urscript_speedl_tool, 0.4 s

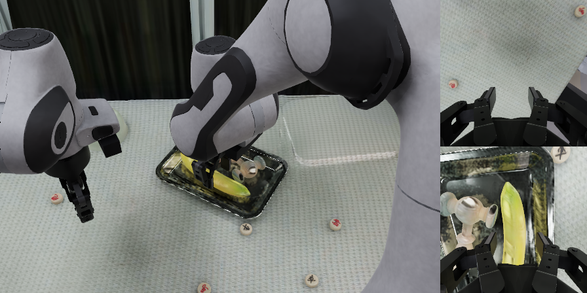R -6 770 644, 0 100 0, -58 0 -81, 54. L -237 647 476, -1 100 -1, 47 0 -88, 46. Camera 816, 0 73 68, 100 0 0

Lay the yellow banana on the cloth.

speedl(in_tool([0.000, 0.001, 0.036, 0.00, 0.00, 0.00]), a=5) # right
rq_move(212) # right
speedl(in_tool([0.000, 0.000, 0.000, 0.00, 0.00, 0.00]), a=5) # left
rq_move(117) # left
